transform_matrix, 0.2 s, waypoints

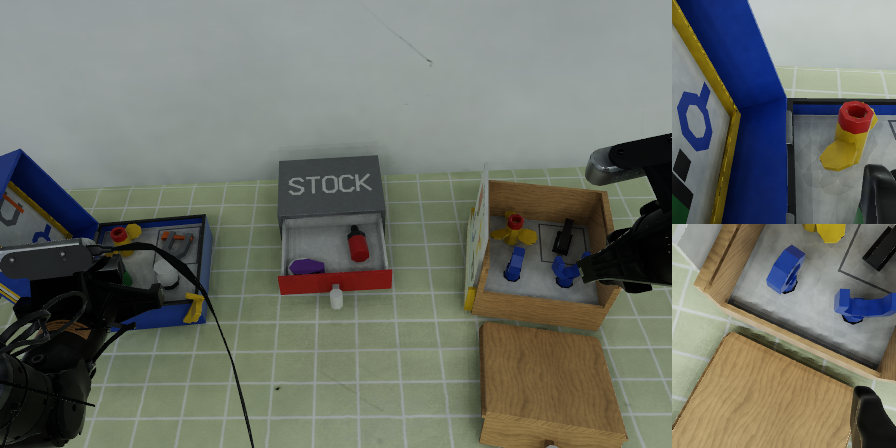R 352 -215 146, 44 9 -89, 23 -97 1, 20. L 422 314 81, 93 8 -35, 9 -100 0, 9. Camera 24 42 581, 67 2 -74, -1 -100 -4
right matrix: 0.868 0.228 0.442 0.352 0.208 -0.974 0.094 -0.215 0.452 0.011 -0.892 0.146; gripper: 0.020
left matrix: 0.352 0.090 0.932 0.422 0.030 -0.996 0.085 0.314 0.935 -0.002 -0.354 0.081; gripper: 0.009

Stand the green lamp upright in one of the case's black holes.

right matrix: 0.858 0.236 0.456 0.351 0.208 -0.972 0.111 -0.210 0.469 0.000 -0.883 0.152; gripper: 0.019
left matrix: 0.348 0.090 0.933 0.422 0.031 -0.996 0.085 0.314 0.937 -0.001 -0.350 0.110; gripper: 0.004
